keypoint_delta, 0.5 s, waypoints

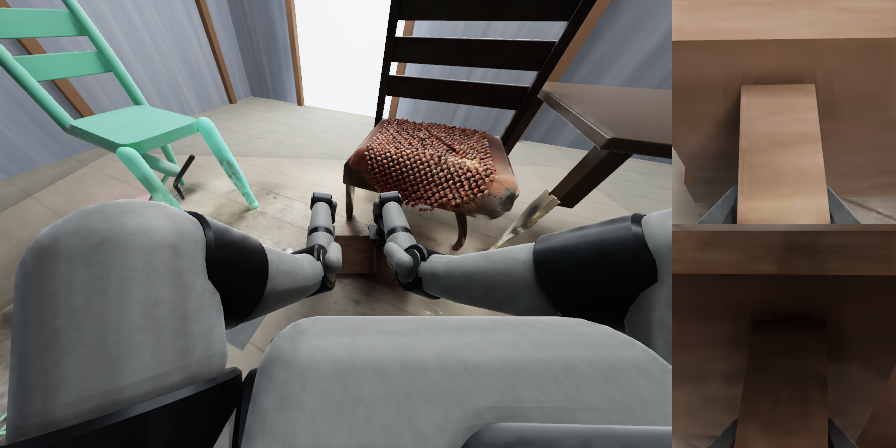R 170 636 503, -6 99 12, 100 6 0, 26. L -48 638 501, 6 99 11, 100 -6 0, 27. Base. Camera 683, 0 72 70, 100 0 0

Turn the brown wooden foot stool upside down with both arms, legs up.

R500500500507500499492499499 L501501499491500501506499501 B517517500
